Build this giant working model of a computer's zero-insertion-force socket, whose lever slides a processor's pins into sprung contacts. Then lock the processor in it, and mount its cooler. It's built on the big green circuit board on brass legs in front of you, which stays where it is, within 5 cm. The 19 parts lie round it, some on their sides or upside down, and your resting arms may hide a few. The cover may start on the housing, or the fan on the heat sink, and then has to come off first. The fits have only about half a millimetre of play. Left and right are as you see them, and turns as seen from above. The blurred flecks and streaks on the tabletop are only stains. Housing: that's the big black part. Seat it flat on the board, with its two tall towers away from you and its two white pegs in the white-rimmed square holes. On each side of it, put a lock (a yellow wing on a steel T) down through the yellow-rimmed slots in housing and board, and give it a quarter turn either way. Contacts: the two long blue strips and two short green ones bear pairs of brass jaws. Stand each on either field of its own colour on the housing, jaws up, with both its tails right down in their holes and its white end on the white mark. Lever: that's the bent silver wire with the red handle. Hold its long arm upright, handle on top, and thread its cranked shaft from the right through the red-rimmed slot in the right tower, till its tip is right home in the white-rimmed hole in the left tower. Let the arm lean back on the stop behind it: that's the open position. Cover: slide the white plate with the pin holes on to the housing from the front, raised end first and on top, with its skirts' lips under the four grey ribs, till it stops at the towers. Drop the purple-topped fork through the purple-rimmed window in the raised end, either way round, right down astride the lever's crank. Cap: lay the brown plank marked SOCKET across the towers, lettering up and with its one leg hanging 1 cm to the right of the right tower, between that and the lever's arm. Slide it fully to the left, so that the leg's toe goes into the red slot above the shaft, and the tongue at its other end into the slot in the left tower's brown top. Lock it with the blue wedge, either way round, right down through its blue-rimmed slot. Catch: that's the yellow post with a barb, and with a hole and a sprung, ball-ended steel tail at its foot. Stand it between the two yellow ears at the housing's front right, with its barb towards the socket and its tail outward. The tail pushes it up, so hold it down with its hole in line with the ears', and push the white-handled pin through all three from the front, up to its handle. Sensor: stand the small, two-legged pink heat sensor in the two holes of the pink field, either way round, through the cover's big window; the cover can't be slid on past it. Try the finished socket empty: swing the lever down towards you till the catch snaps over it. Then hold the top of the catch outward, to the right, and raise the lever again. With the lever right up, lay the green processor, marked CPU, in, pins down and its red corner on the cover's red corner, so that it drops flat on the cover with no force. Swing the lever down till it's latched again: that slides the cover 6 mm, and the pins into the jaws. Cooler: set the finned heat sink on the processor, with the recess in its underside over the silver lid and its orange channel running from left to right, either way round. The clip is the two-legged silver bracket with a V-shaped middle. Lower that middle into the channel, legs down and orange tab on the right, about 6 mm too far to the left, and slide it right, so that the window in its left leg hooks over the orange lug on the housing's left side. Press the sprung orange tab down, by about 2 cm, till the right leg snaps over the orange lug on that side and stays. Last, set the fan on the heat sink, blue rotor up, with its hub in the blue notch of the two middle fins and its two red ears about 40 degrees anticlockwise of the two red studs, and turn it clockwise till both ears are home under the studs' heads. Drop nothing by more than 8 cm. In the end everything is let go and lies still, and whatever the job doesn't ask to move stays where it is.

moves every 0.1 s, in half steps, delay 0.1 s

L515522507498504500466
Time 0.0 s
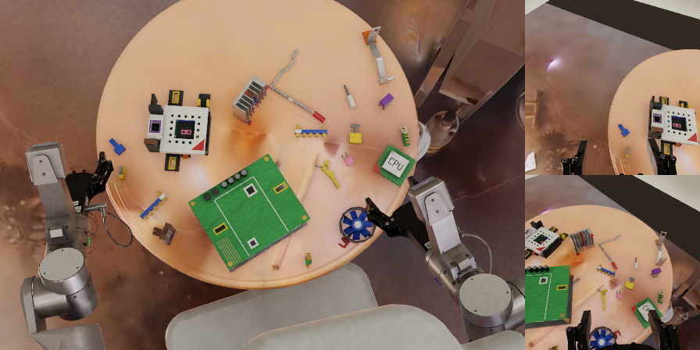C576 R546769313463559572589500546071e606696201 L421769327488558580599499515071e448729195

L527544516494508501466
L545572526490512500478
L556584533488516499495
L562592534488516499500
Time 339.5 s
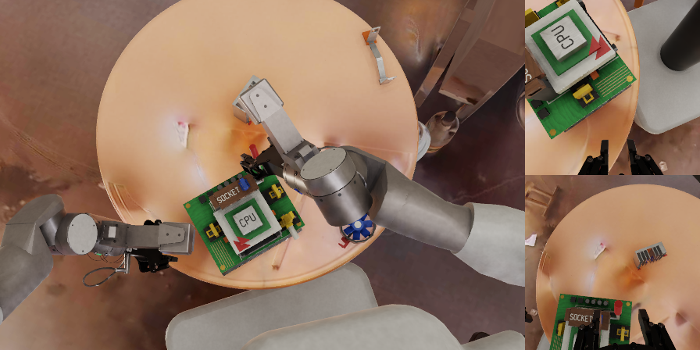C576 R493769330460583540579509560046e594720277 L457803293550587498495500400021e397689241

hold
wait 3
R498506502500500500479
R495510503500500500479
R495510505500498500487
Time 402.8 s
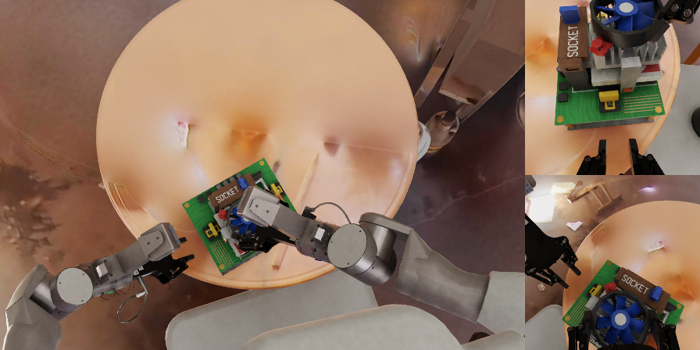C576 R487788305436570531544500590068e603721256 L462808295563571532545500411026e404709212

R500500500498514500490
R502500500498508500490e493506478
hold
hold
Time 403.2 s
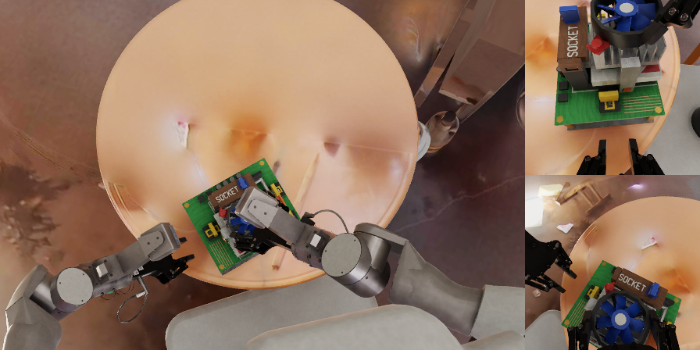C576 R487788305438570536550500586068e601723251 L462808295563571532545500411026e404709212

hold
hold
R502500500500500500514
hold
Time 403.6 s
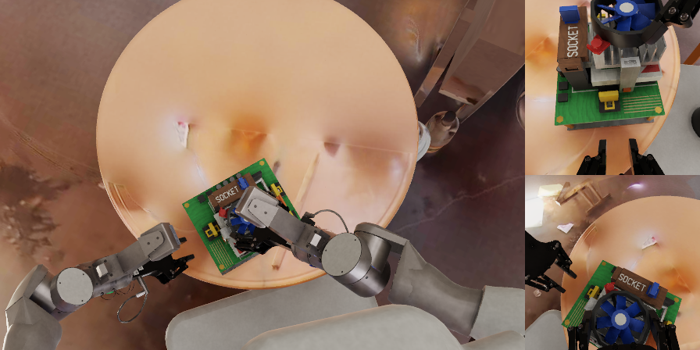C576 R488788305438570536550500586068e601723251 L462808295563571532545500411026e404709212

hold
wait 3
R504494499
R507490495
R512488492
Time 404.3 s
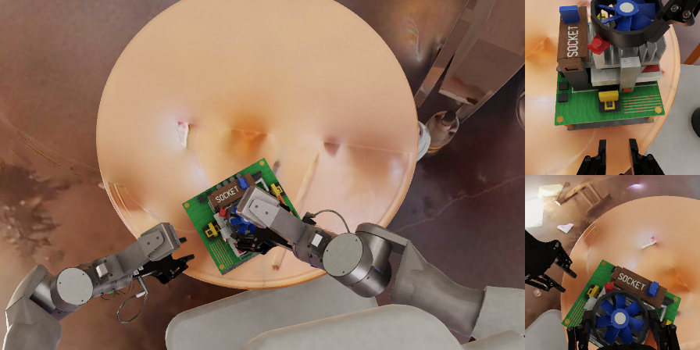C576 R488787304438570536550500586069e601723251 L462808295563571532545500411026e404709212

R514486493
R517482489
R519478488
R524476485
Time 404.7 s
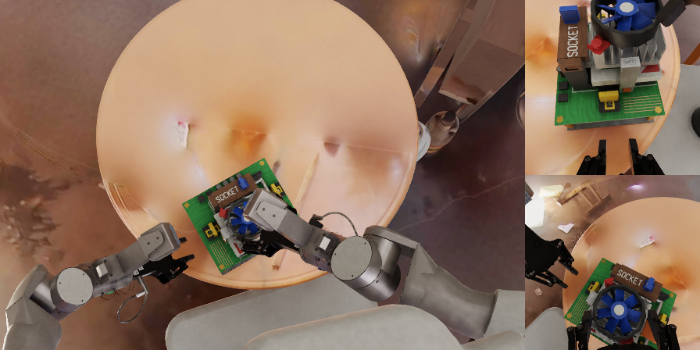C576 R491784303438570536550500586069e605721249 L462808295563571532545500411026e404709212

R526474485
R529462482
R531452480
R529452482
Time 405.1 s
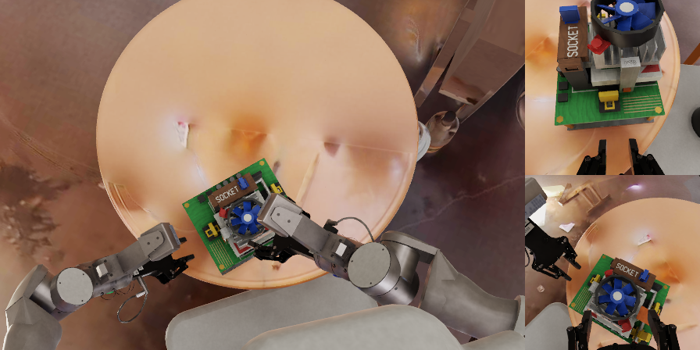C576 R496777300438570536550500586069e611717248 L462808295563571532545500411026e404709212

R527458481
R519470486
R514480491
R507490495
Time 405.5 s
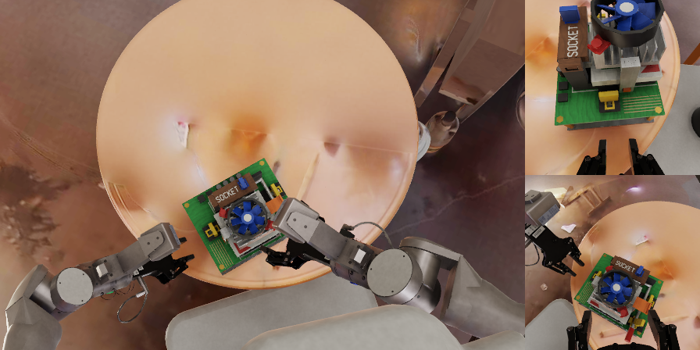C576 R501770297438570536550500586069e616712246 L462808295563571532545500411026e404709212

R503496497
hold
hold
hold
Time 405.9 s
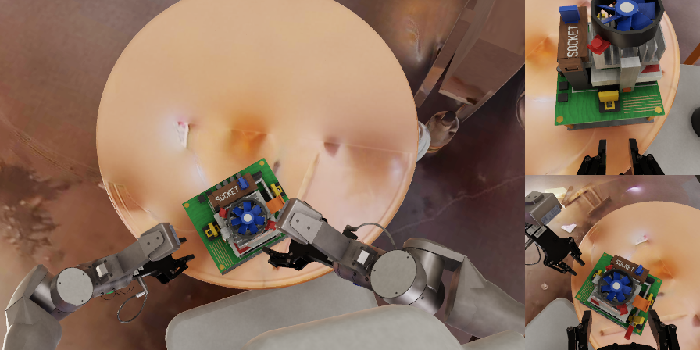C576 R501769297438570536550500586069e617711246 L462808295563571532545500411026e404709212

hold
hold
hold
hold
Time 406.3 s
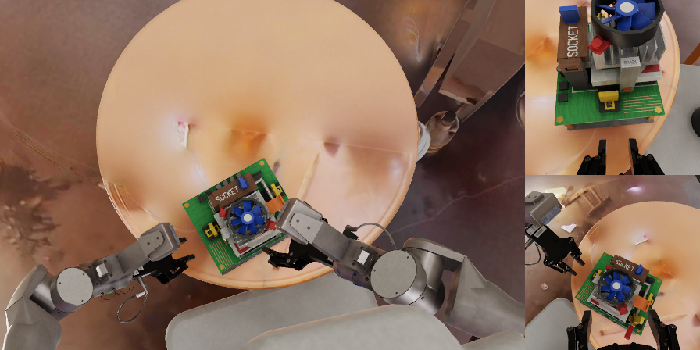C576 R501769297438570536550500586069e617711246 L462808295563571532545500411026e404709212

hold
hold
hold
hold
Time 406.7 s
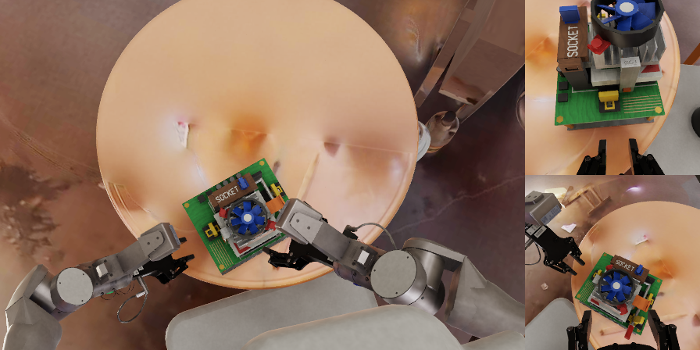C576 R501769297438570536550500586069e617711246 L462808295563571532545500411026e404709212

hold
hold
hold
hold
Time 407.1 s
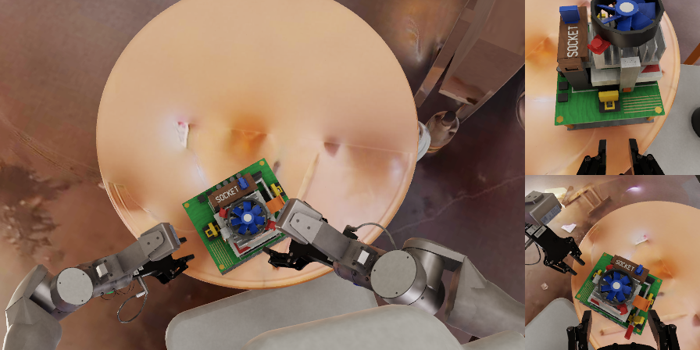C576 R501769297438570536550500586069e617711246 L462808295563571532545500411026e404709212

done
